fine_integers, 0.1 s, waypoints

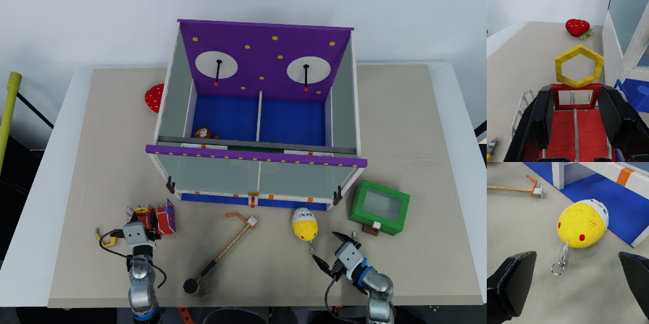R 232 -225 67, 65 60 -46, 70 -71 8, 82. L 326 267 114, 96 12 -24, 13 -99 2, 39. Camera 75 -10 1044, 39 1 -92, -2 -100 -1
23152,-22468,6716,-22189,-9778,-14037,8200,32602,26720,11419,-24181,-1694,-18970,3924

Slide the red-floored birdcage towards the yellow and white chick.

23153,-22468,6720,-22189,-9777,-14039,8200,31959,24339,11853,-24479,-397,-19519,2798
